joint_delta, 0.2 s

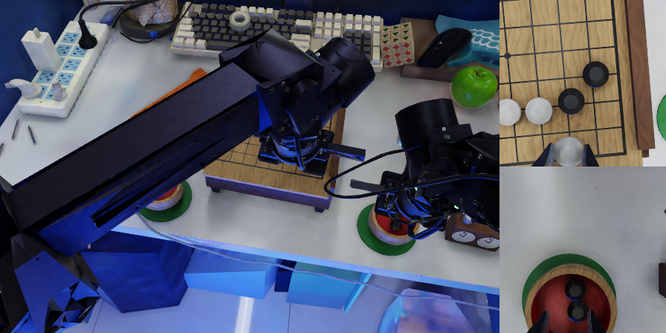R joints 17 104 73 -35 10 24, 412 -210 68, 40 -6 -91, -15 -99 0, 23. L joints -44 143 145 -71 -13 -31, 439 -49 123, 39 -9 -91, -17 -98 2, 18. Camera 75 -28 605, 57 8 -82, 13 -99 0

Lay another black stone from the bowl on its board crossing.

R500500500500500500499 L499494490511490502482
